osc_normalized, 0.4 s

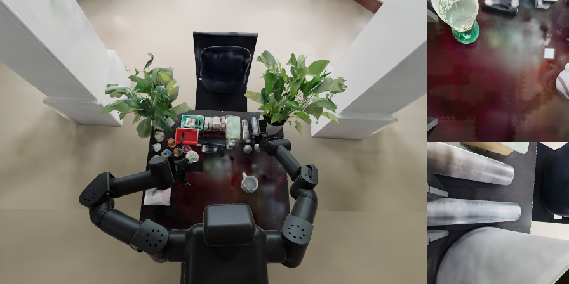R 612 -243 28, 56 4 -83, 7 -100 0, 43. L 310 172 207, 1 -26 -97, -100 -5 0, 107. Camera 80 42 1339, 35 0 -94, 1 -100 0

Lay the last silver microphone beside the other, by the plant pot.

[-0.027, -0.001, 0.086, 0.000, 0.000, 0.000, 0.18, 0.000, 0.000, 0.000, 0.000, 0.000, 0.000, -1.00]
